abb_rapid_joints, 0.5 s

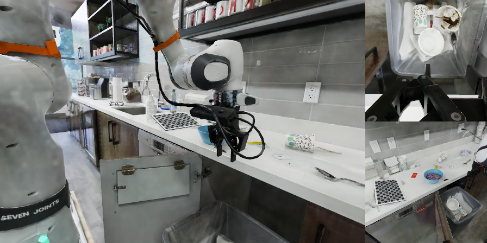R joints -30 1 17 -143 2 151 -14, 484 -104 60, 9 -1 -100, 1 100 -1, 52. Camera 14 -430 290, 63 74 -21, 77 -64 3
MoveAbsJ [-29.7,0.7,17.4,-143.1,2.2,150.6,-14.4], vmax, fine, tool0;
g_MoveTo 52.3;

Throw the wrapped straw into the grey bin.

MoveAbsJ [-29.6,2.3,17.6,-139.9,1.4,148.4,-13.4], vmax, fine, tool0;
g_MoveTo 51.8;
